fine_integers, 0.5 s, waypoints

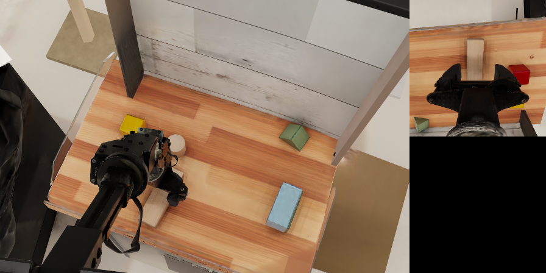R 239 43 51, 1 -1 -100, 8 100 -1, 56. Camera 69 -92 782, 34 12 -93, 34 -94 0
23865,4257,5074,1322,31253,-123,5564

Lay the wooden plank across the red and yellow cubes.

23875,3718,1698,1603,31355,-106,5600
